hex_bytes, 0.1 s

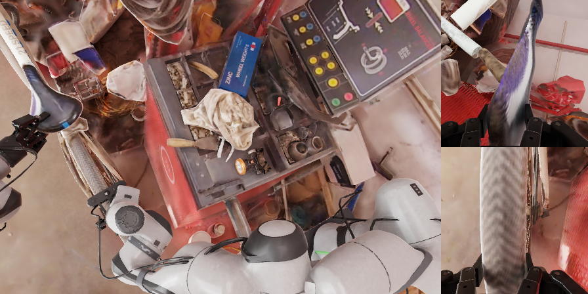R -116 1134 175, -20 96 19, 80 5 59, 52. L -328 958 422, 49 22 84, -8 -95 29, 46. Camera 929, 21 91 36, 98 -22 0

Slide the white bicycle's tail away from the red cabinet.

8037CA8068057F8810DEE8117FB7E38067F6802F57
